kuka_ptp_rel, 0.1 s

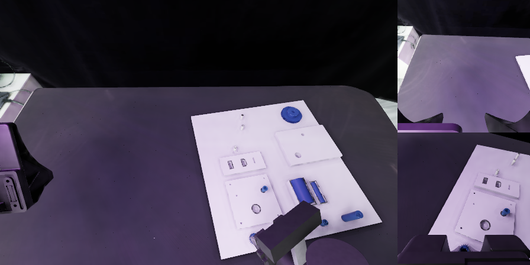R joints 28 59 20 -1 1 1, 238 -125 31, 68 34 -65, 45 -89 0, 12. L joints 1 71 71 -42 -1 1, 332 256 214, 74 2 -68, 1 -100 -2, 73. Camera 215 6 491, 55 -5 -84, -8 -100 1

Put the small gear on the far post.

R: PTP_REL {A1 -0.43, A2 -1.42, A3 1.39, A4 -2.14, A5 0.17, A6 0.20}
R: GRIP(0.0)
L: GRIP(73.9)
